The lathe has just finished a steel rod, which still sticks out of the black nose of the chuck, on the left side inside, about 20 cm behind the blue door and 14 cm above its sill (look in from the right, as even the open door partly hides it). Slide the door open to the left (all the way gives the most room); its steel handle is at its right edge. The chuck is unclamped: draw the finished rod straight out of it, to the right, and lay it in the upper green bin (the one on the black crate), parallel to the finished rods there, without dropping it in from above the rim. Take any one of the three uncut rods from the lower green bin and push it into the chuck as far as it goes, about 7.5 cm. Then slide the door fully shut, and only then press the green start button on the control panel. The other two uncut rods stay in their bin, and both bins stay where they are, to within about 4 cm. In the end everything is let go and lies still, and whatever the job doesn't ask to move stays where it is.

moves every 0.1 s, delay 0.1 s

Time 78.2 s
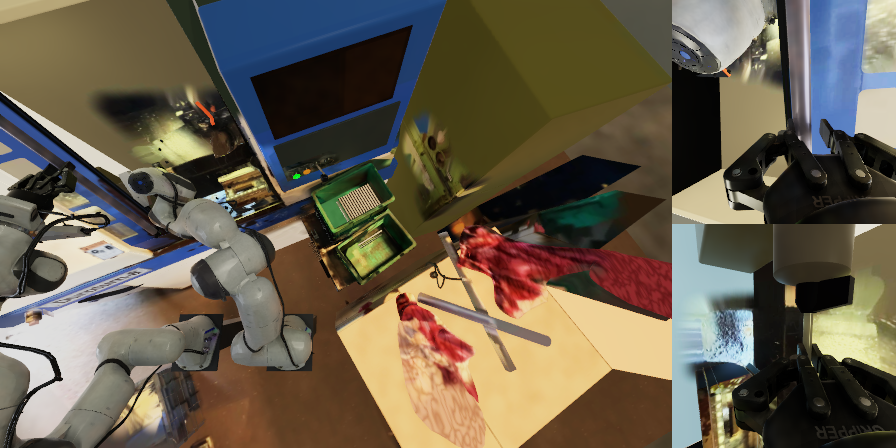C573 R318737372462581545467443575012e432664271 L317645334492534594400499491038e338649164

R489499495498497504490
R489499495498497504490
R490499495498497504490
R491499496499498503490
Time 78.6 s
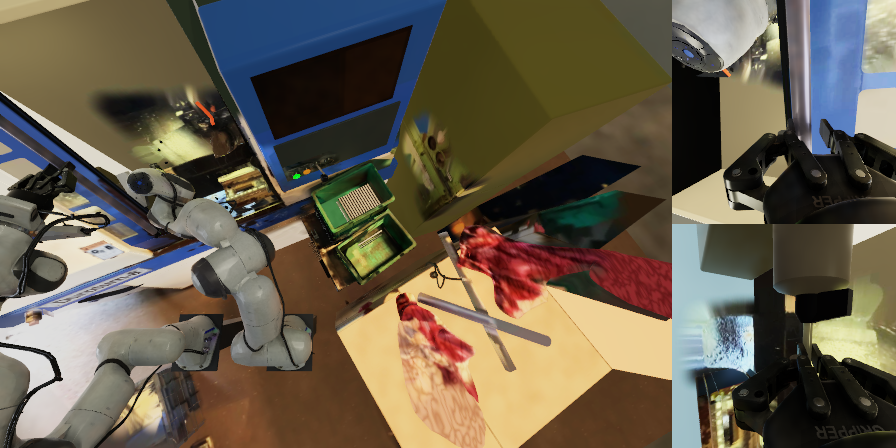C573 R315738371460580544468443575012e431665272 L317645334492534594400499491038e338649164

R491499496500498501490
R491498496
R490499496500500499490
R492499497
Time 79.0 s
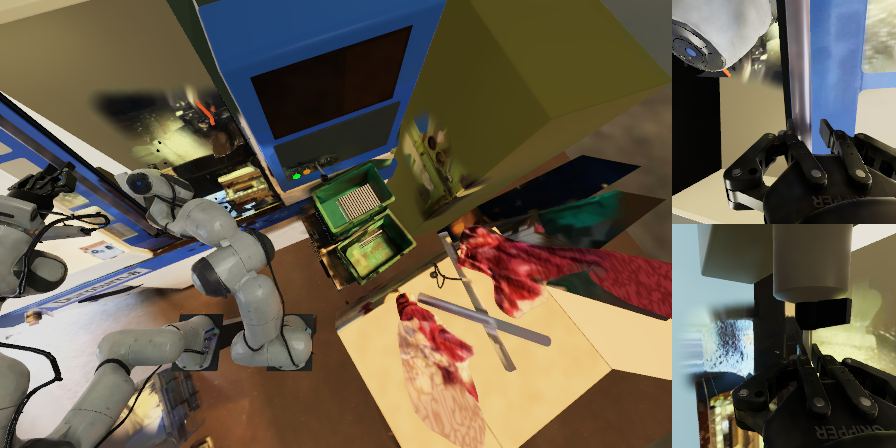C573 R313737370459580543467443575012e431666273 L317645334492534594400499491038e338649164

R494500498
R497500499
hold
hold
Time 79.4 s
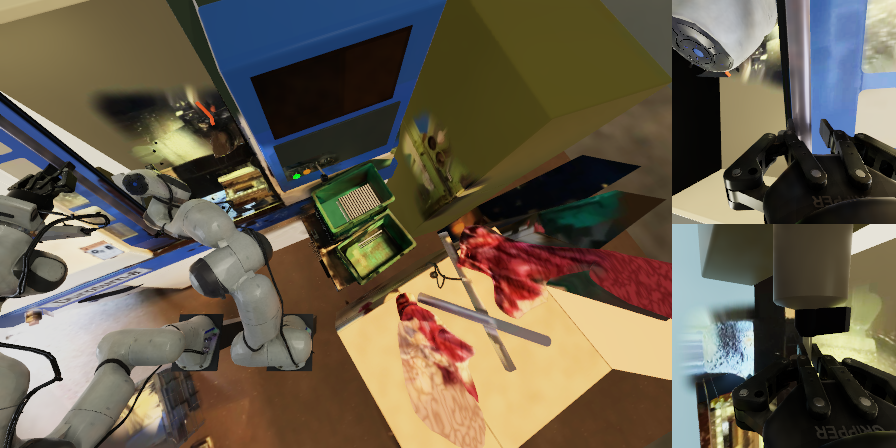C573 R312737369459580543467443575012e430666272 L317645334492534594400499491038e338649164

hold
hold
hold
hold
hold
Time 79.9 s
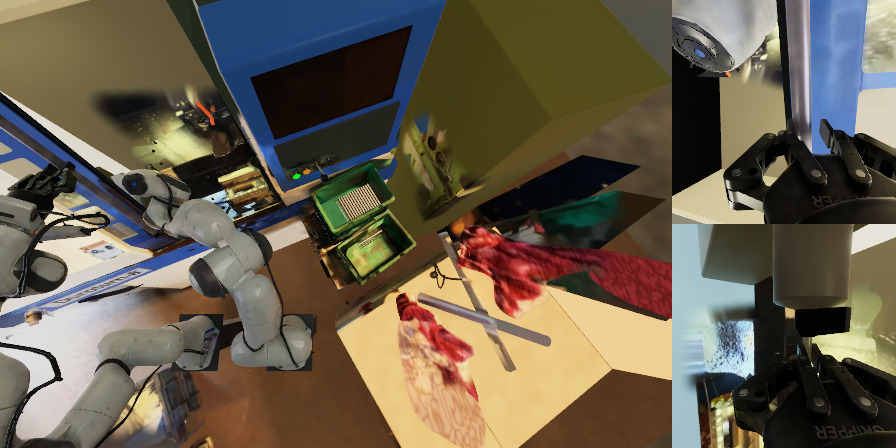C573 R312737369460581543467443575012e429666272 L317645334492534594400499491038e338649164

R498499499
R498499499
R498499499
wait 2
R499499499501500500540
R499499499501500500540
R499500499501500500540
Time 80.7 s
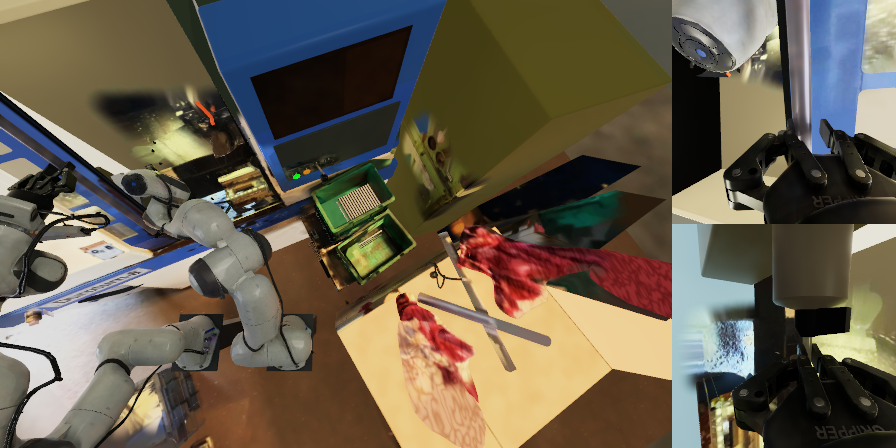C573 R311737369460581544467443575023e429666272 L317645334492534594400499491038e338649164

R503500501501500500531
R508501505501500499518
R512502507501501499505
R515502508
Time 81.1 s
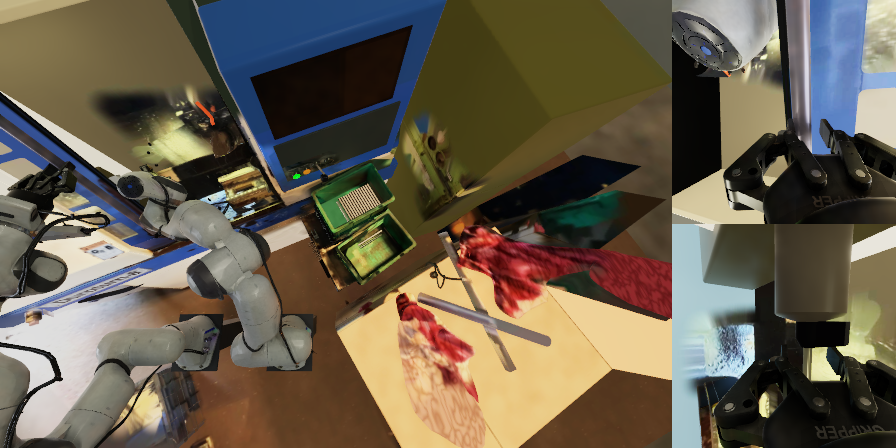C573 R309737367459580543467443575054e428666272 L317645334492534594400499491038e338649164

R516502508
R523502511
R531501514
R539501517
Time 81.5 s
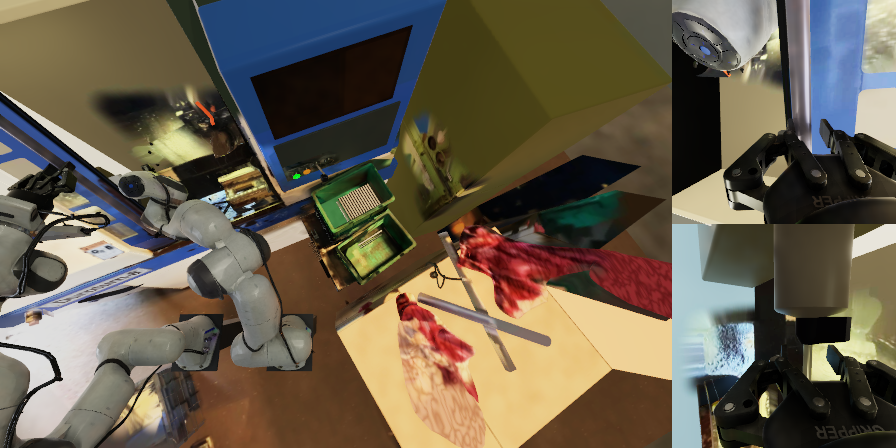C573 R310737368460581544468443575055e429666272 L317645334492534594400499491038e338649164

R543501516
R542502512
R533503504500497499500
R529503500499497499500
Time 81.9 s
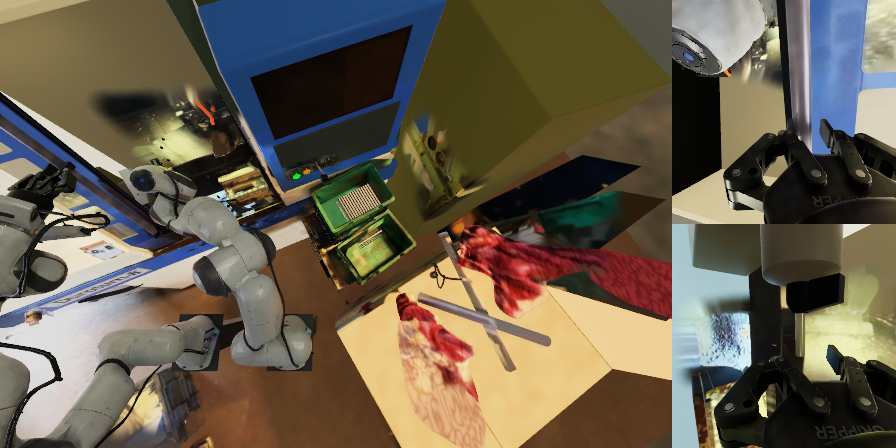C573 R318737375461580546470442576055e432666273 L317645334492534594400499491038e338649164

R526503498499497499500
R525502498499497499500
R525502498499497499500
R524502498499497499500
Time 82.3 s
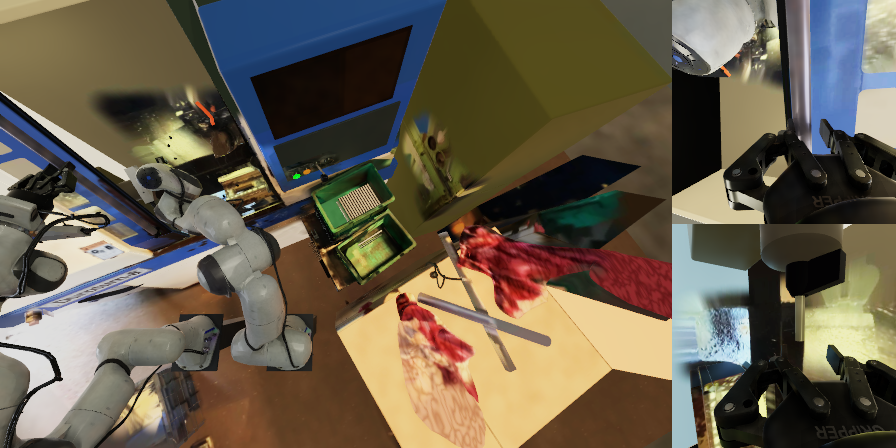C573 R323737377460580546470442575054e435666273 L317645334492534594400499491038e338649164

R522503496499497499500
R521503496499497499500
R521503496499497499500
R520502495499497499500
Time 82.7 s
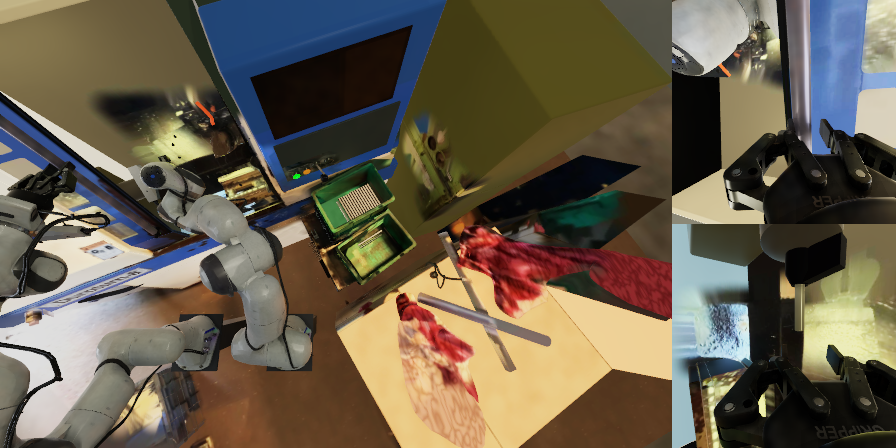C573 R325737378460580546469442575054e437665274 L317645334492534594400499491038e338649164

R518502495
R516502493
R515502493
R514502493
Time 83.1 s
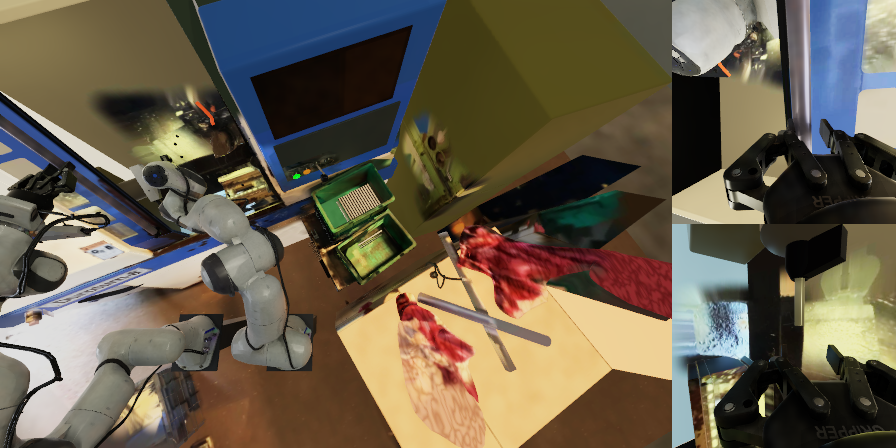C573 R326737379460580546469441575054e438665274 L317645334492534594400499491038e338649164

R515502493
R515502493
R515502493
R515503493
R515503493
R514502493
R512502493
R510502492
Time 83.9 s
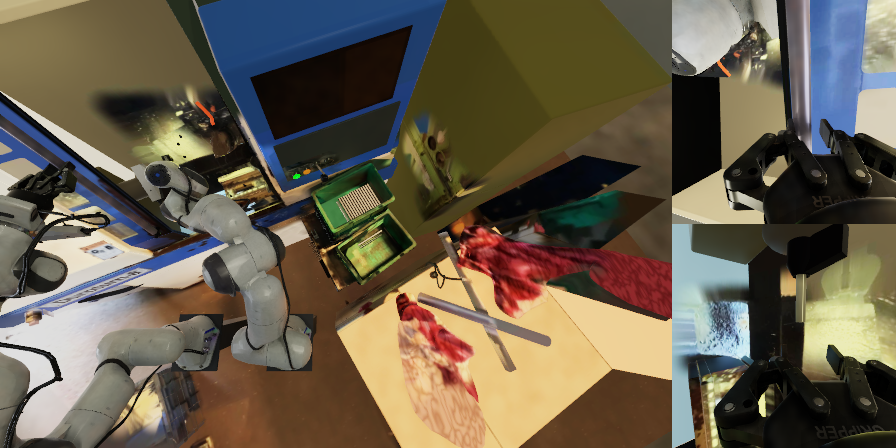C573 R327737379460580545469442575054e438665274 L317645334492534594400499491038e338649164

R510502492
R510502493
R510502493
R510501493
R510501493
R511501493
R511502494
R511502494
R511502494
R513501494
R516500495
R524494495498498499495
R530488494497498500495
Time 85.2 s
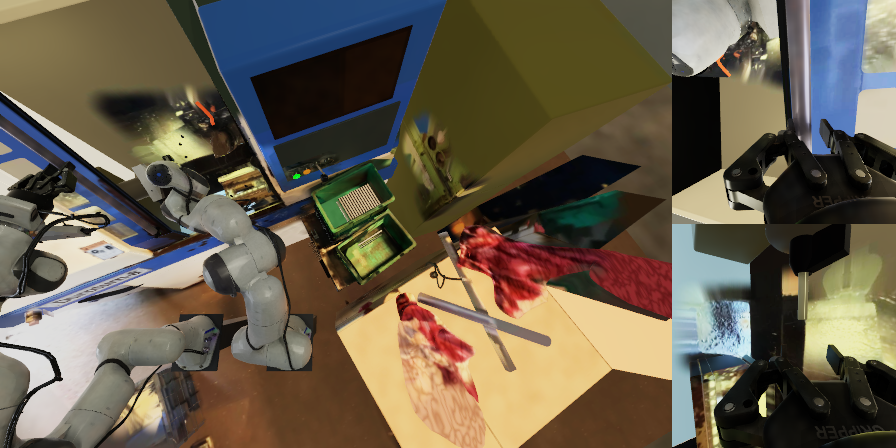C573 R329737378459580544468442575054e441664273 L317645334492534594400499491038e338649164

R538480492496497501485 L500500500500500500495
R544476490495496501490 L500500500500500500495
R542478488495496500491
R542477486494496500487 L497501499
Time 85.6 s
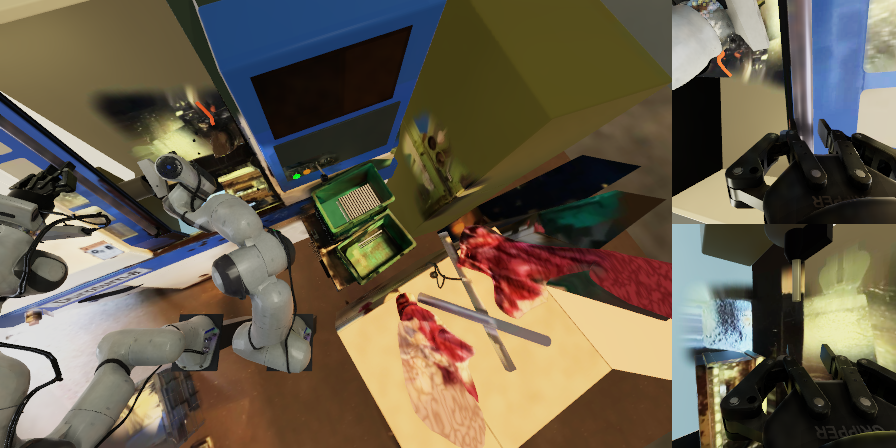C573 R337730378455580540468444576039e447662271 L317645334492534594400499492034e338649164

R539476484494496501487 L497501499
R539474483494496501487 L497501500
R530482486496497500500 L497501500
R531481487495497500488 L497501499500499499496
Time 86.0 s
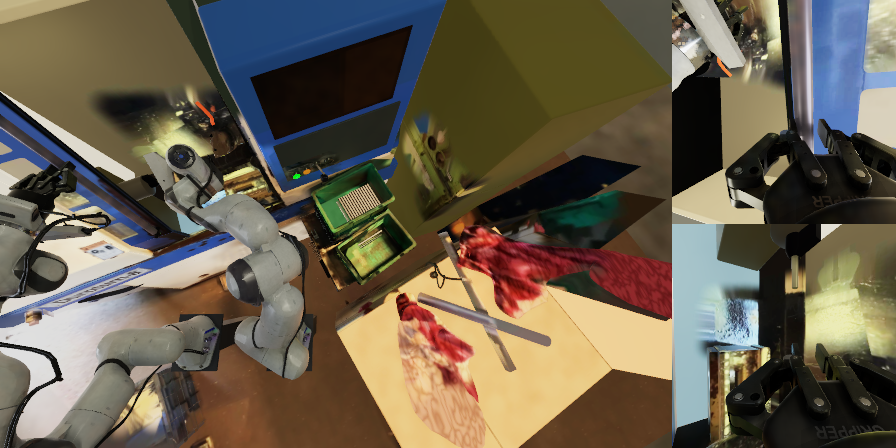C573 R347721376451580534467447578027e457659267 L317645334492534594400499492033e338649164

R532480486495496500488 L497501499
R536474485494496501489 L497501499
R530480489496497501500 L495501499
R532480489496497501490 L495501499
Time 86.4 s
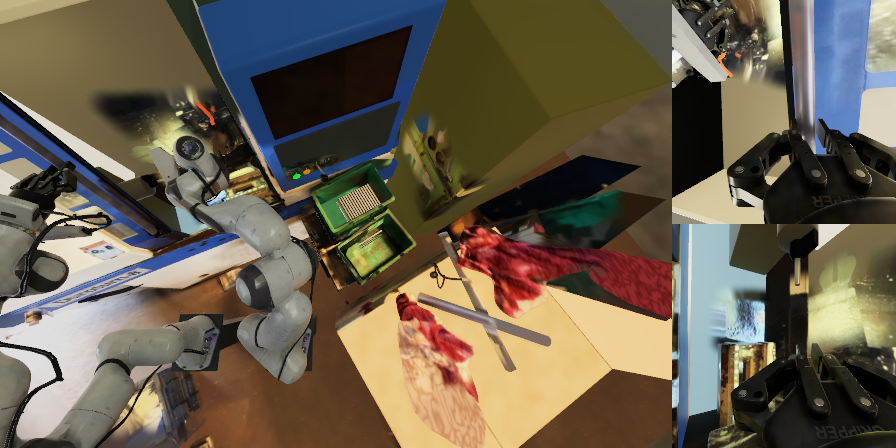C573 R356714373449581529466450579015e464657264 L318645334492534594400499492030e338649164

R533481487496497501490 L495501499
R535478485496497501491 L495501499
R540477483498498500495 L495501499500499499495
R543478482499498499495 L495501499500499500495
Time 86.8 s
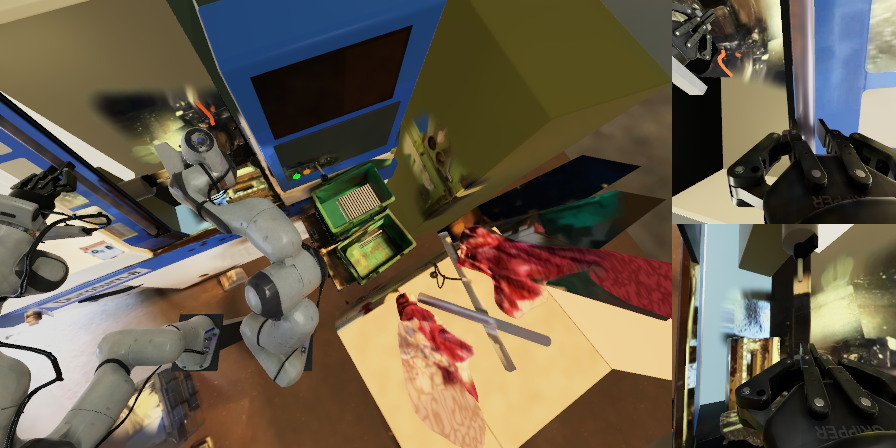C573 R366707370448582525464453581005e472655258 L318645334492534594400500492030e338649164

R541483481500499499495 L495501499500499500495
R542487479502500497500 L496501500500499500493
R543489477504501495500 L499501501500499500493
R541492478504501494500 L501501502500499500493
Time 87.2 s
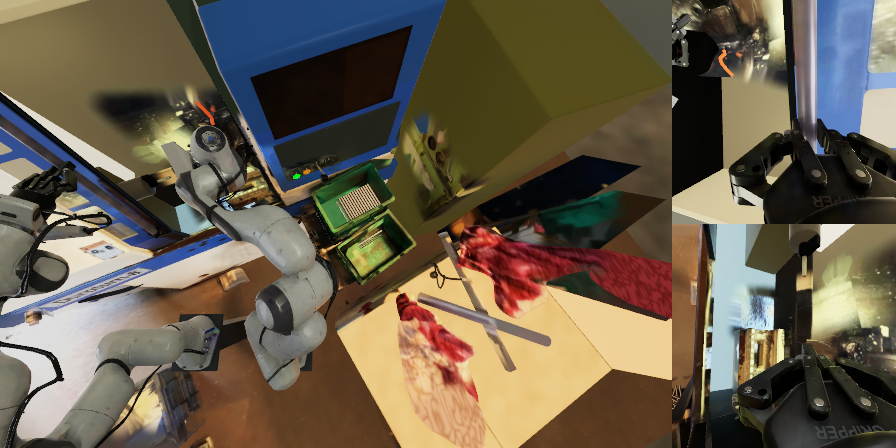C573 R377701365448582526464452580000e479653250 L318645334492534594400500492025e338649164

R544493478505502493500 L510501506500499500485
R547494479506503491500 L519501509
R546495481507503491500 L526501512
R546495482507503490500e518496460 L539501517
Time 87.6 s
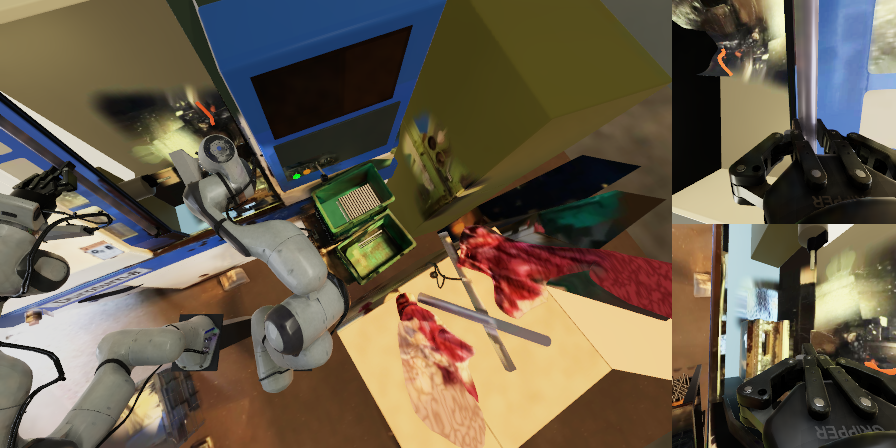C573 R389698358452583530463450578000e485650239 L318645334490534593401501489025e341649165

R546494482507504491500 L553501523
R544492482507504492500 L564501527500503501490
R543489481506504494500 L573501531500505501490
R543487480506504495500 L578501533500506501490
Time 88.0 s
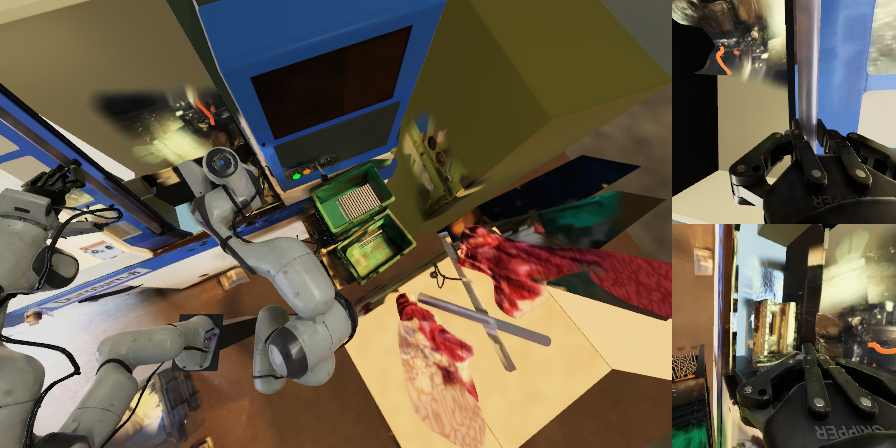C573 R400697353461585536460449576000e489649229 L325645337487534593401501486024e346648167

R532488485505503498500 L565501528500506501490
R532487485505503498500 L564501527500506501490
R523490489504502499500 L549501521499505501490
R528489486504503498500 L549501522499504501490
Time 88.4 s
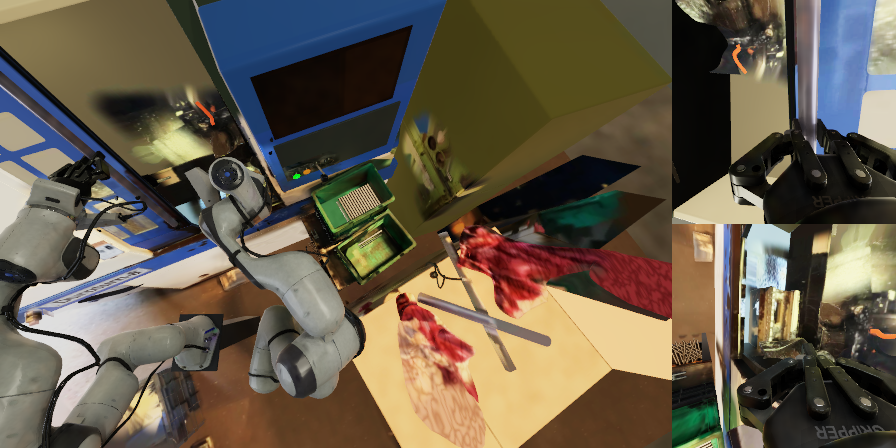C573 R408695350465585540459448575000e493650221 L338645342489534593401501487024e351646171

R533487484505504497500 L552501523499504502490
R540485481506504496500 L558501525499504502490
R533486485506504497500 L551501523500504502490
R535486484506504497500 L556500525499504501490
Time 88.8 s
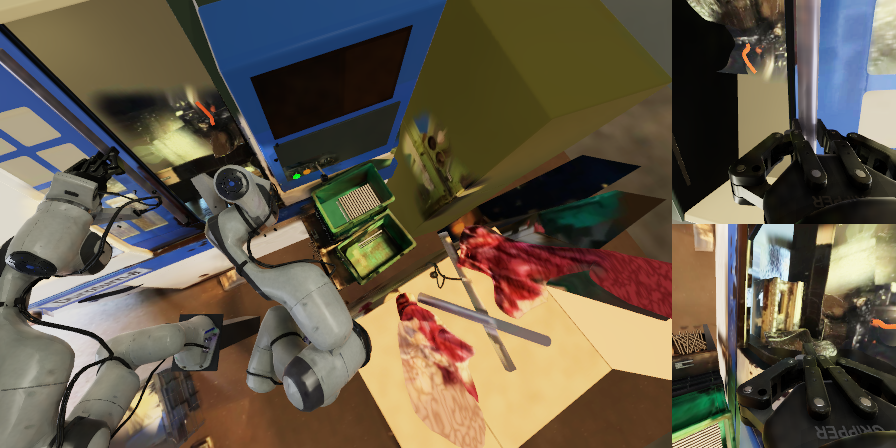C573 R416694346469585543458447574000e496652215 L347645345488534593401501487024e355645174

R536486483506504496500 L560501526499505501490
R540485481507504495500 L564501528499505501490
R532486484506503497500 L555500525499505501490
R534486483506503497500 L558500526499505501490
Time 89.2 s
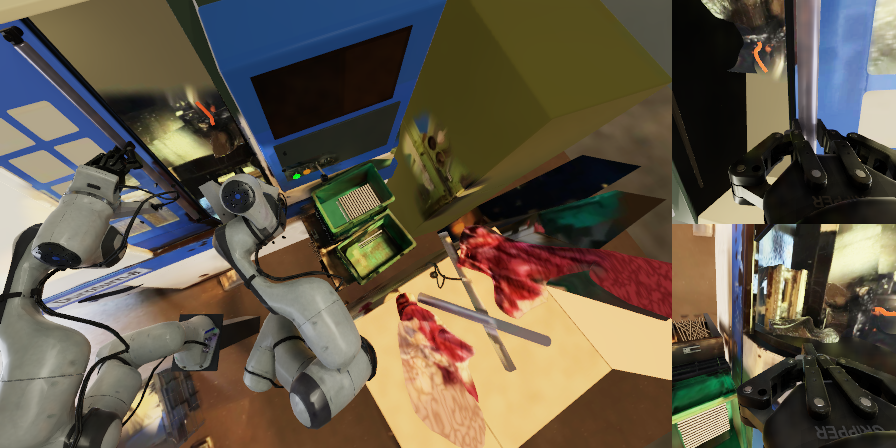C573 R425691342473584547458445572000e500655207 L357645349488534593401501487024e361644178

R536486482507503496500 L560500527499504501490
R540485481507503495500 L563500528499504502490
R533486484506503496500 L554500524499504502490
R533486484507503496500 L556500525499504502490
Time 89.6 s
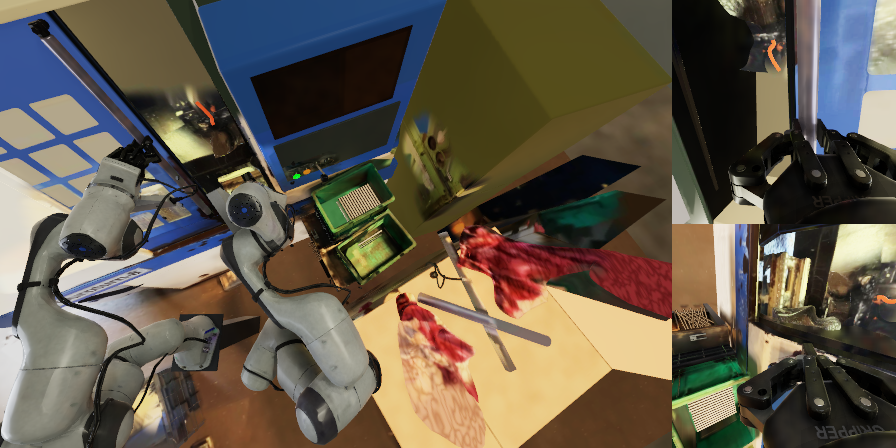C573 R433689337477583551458444571000e502658199 L368645354488534593401501487024e366644183

R535485485508503496500 L557500526499505501490
R538485484509503495500 L560500527499504502490
R532486487507502496500 L551500523499504502490
R531485488509503496500 L553500524499505502490
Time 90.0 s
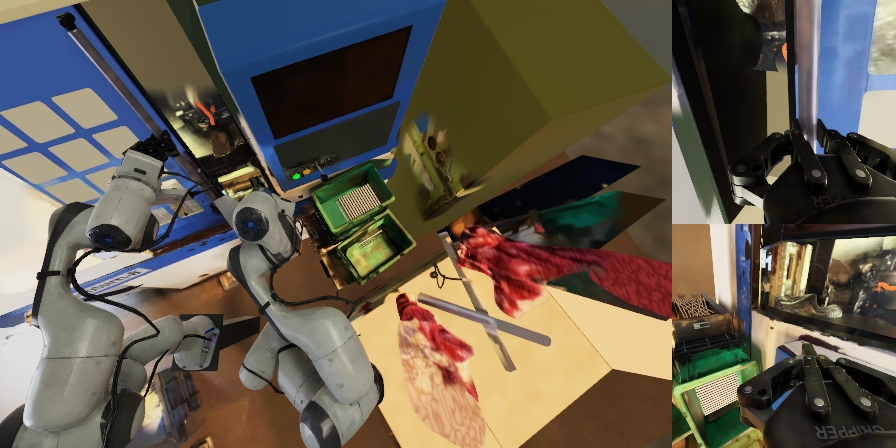C573 R442687333482580557458442570000e504662191 L381645359488533594401501487024e371644189

R531484491511504496500 L555500525498505501490
R533483492512505496500e506522472 L557500526498505501490
R533479495515508498500e504521469 L561500527498505501490
R532477498518510499500 L564500529499505501490
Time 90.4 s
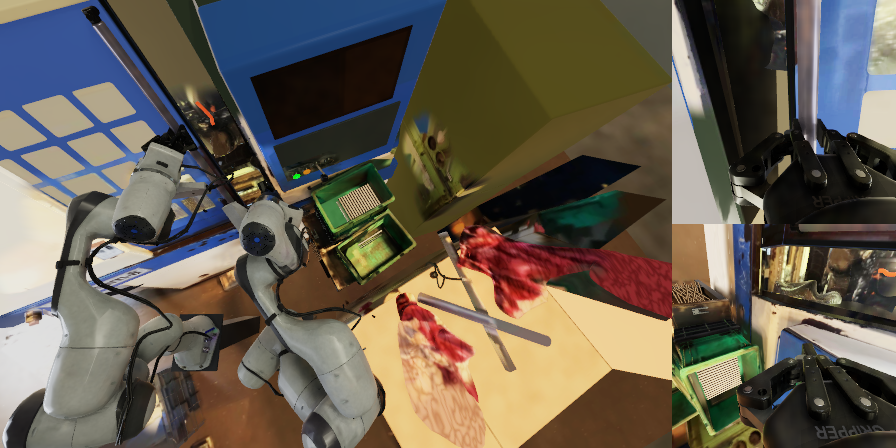C573 R449684331487577562458439567000e505666185 L390646363488533593401501487024e375644193

R526479499517509501500 L556500526499505501490
R525478500518510501500 L554500525499505501490
R526476502520512501500 L551500523498505501490
R525476503520512501500 L545500521498504501490
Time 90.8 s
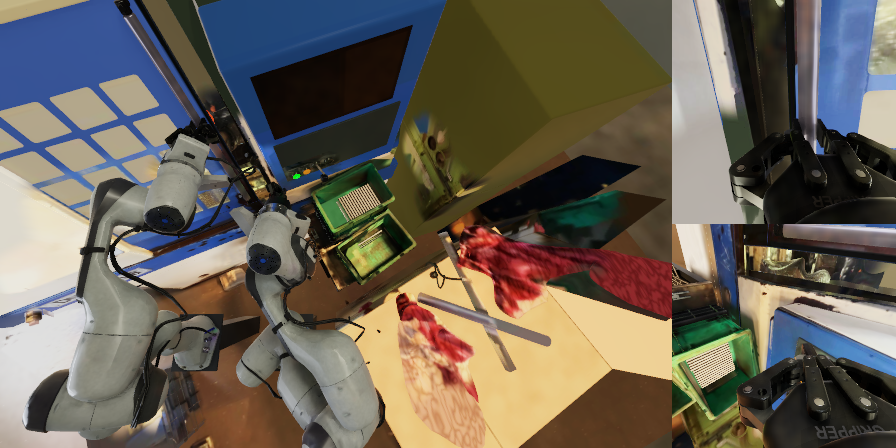C573 R457679333494565576464428559000e504669177 L406646369488533594401501487024e381646201

R523478503518511501500 L541500519498504501490
R519483501514508501500 L536500517498504501490
R515485501511506501500 L531500515498504501490
R511487501507504501500 L525500513498504501490
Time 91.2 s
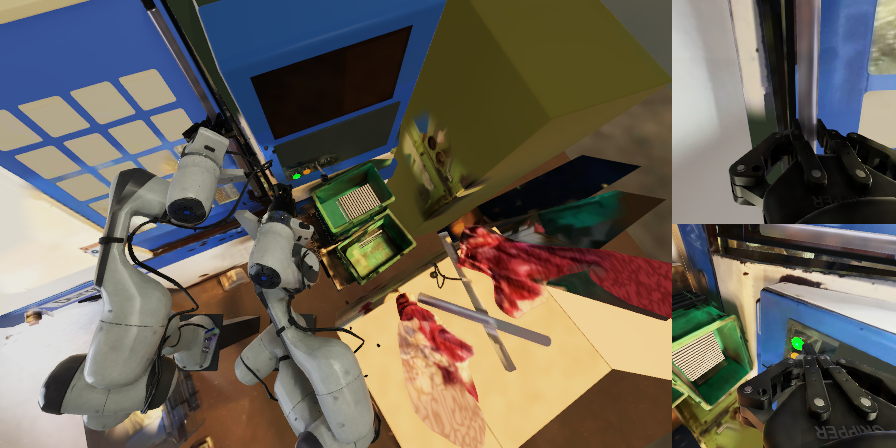C573 R462676333499555584468420552000e501670173 L414646373489533594401501488024e383647206

R508489501505503501500 L521500511498504501490
R507490501504503500500 L516500509498504502490
R507490501504502500500 L513500508499504502490
R506490501504502500500 L510500507499503502490
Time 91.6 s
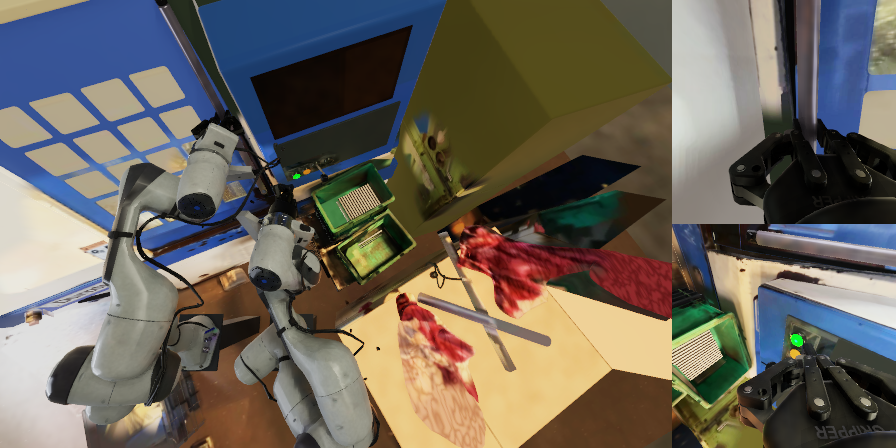C573 R462676333500553585469419551000e501670171 L419646375489534594401501488025e385647209

R506490501504502500500 L508500506499503502490
R506490501504502500500 L505500505499503502516
R506490501504502500500 L502500504499503502516
R506490501504502501500 L499500503499503502516
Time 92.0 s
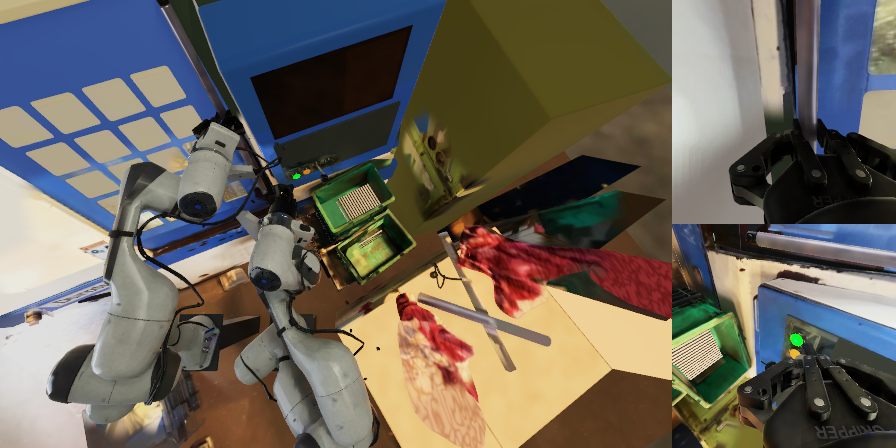C573 R462676333500553585469419551000e500670171 L419646375489534593401501488032e384647210

R506490501504502501500 L498499500499504501508
R506492500503502501500 L505497497500505501500
R506493500503502500500 L505497496500504502500
R506493500503502500500 L504497496500504503500
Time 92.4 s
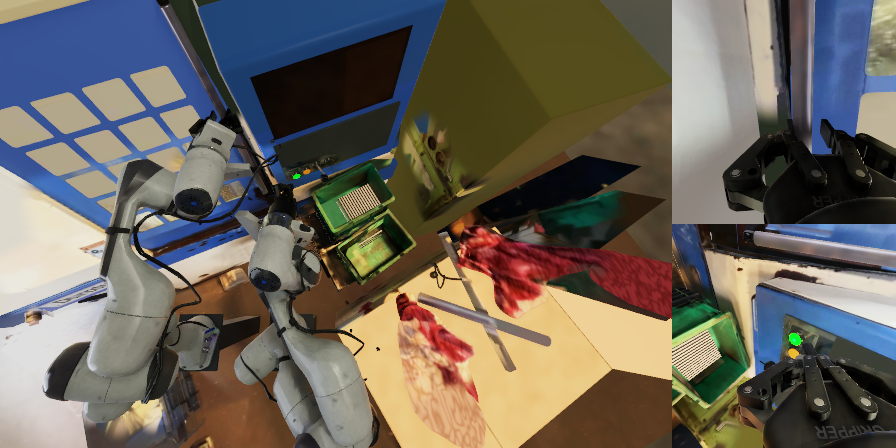C573 R463675334501552585470419550000e500670171 L418646376490535593401502488040e383646211

R506493500503502500500 L504497496501504503500
R506494500 L504497496501504503500
R505494500 L504497496501504503500
R505494500 L504497496501504503500
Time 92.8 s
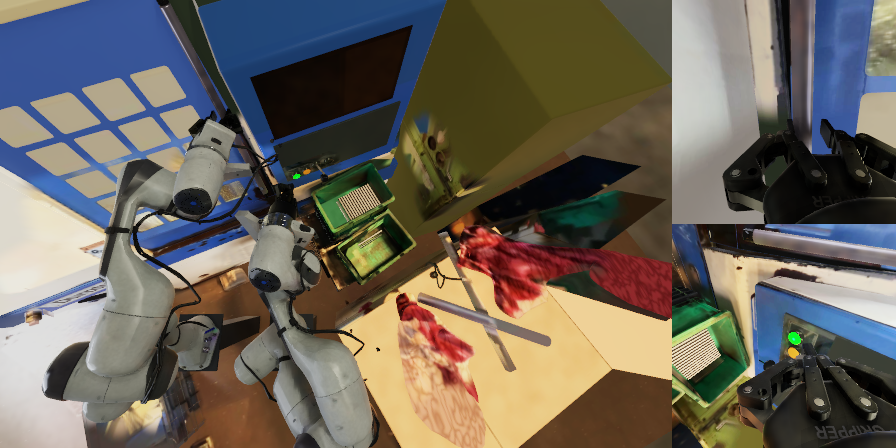C573 R463675334501552586470419549000e500670171 L418646376490535593401502488040e383646211

R505494500 L504497496501504503500
R505494500 L504497496500503502500
R505494500 L504497496
R504495500 L504498497
